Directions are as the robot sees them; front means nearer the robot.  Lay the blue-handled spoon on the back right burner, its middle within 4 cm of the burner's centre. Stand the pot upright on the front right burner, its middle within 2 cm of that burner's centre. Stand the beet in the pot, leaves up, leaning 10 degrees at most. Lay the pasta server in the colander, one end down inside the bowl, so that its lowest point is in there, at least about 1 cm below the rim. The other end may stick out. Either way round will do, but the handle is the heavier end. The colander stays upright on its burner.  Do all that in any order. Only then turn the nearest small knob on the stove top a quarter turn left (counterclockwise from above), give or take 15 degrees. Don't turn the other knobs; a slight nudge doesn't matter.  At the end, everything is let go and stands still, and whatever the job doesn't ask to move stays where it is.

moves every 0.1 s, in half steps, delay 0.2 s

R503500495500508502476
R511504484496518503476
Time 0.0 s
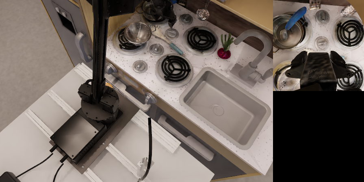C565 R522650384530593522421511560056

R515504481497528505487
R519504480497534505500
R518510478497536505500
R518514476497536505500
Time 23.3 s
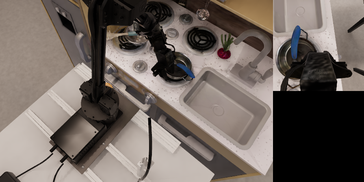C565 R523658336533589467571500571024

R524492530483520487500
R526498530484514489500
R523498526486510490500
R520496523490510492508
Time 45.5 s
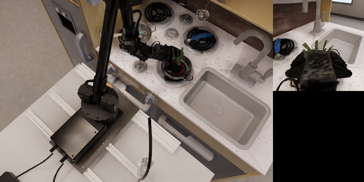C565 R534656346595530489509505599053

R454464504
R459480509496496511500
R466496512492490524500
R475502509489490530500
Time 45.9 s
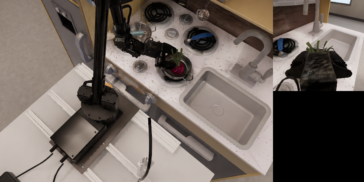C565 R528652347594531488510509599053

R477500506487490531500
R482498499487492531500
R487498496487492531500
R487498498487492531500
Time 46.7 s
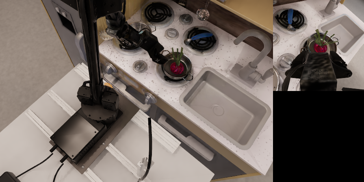C565 R519652349576565493483530594053

R487498508495486529500
R487498506497484529472
R487498504499484529472
R484500503497484527484
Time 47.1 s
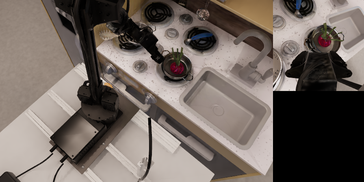C565 R515653350560580495464532588047

R484504503497484527500
R485506505499482529500
R484508503499482527500
R484512501499482527500
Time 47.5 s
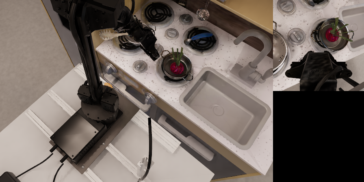C565 R511654350543590498445528579026

R482516499497482527500
R481518495497482527500
R481520495496484525500
R489514498499492516500
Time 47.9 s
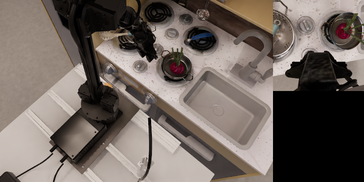C565 R506656350524597501428517567026

R491510496497494515500
R489508496499492514500
R489508496499494514500
R489508496497494515500
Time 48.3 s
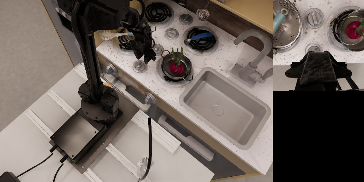C565 R503658350512599501420509559026

R493506495497498509500
R496508499499498508500
R494510501500496510500
R496508499499498506500
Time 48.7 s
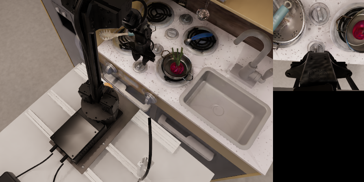C565 R501660349505600500416504554026

hold
hold
hold
hold
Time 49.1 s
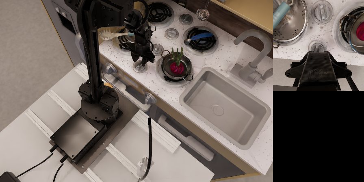C565 R501661349502600499415502553026

R500512502504502501500
R501524504
R500532498
R497534492500502500500
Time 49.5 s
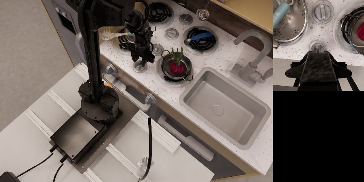C565 R501662349501600500415501553026

R497528492
R495522493
R497512496498502502474
R497506496498502502474
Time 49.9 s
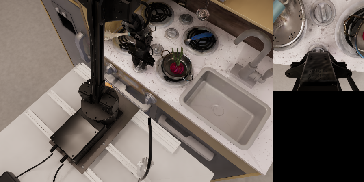C565 R501667350501600501415501553026

R495506497498498500488
R499506494498500500491
R499506494498468500491
R499506494498434500491
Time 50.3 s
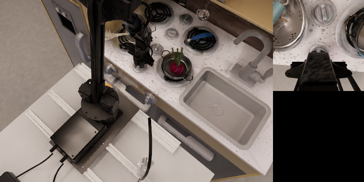C565 R501667350501600502416500554010

R499506494498416500491
R499506494498408500491
R499506496500408502491
R501506496500408502491
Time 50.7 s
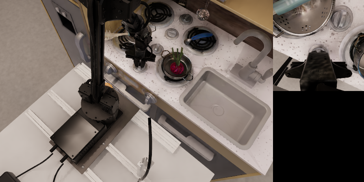C565 R500667350500600502400500507010

R501506496498408500491
R501506494498408500491
R503506495500430500491
R504506497500452500491
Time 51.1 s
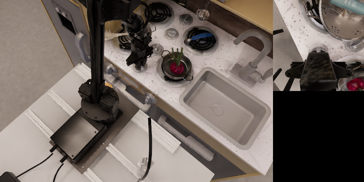C565 R500667350500600501421500439010

R503506495500476498491
R503506495
R502506498500500500521
R502506498500500498521
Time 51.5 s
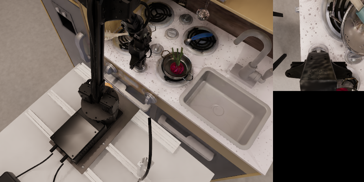C565 R500667350499600501442500418010

R501488496500500498521
R497472492498498500508
R497456492
R497444496
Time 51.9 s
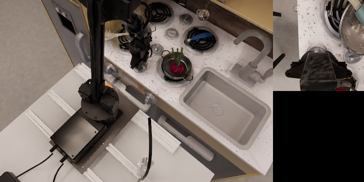C565 R500667350500600501443501418033

R500434500503500495500
R503428504503500493500
R503440506505500493500
R501454506505500495500
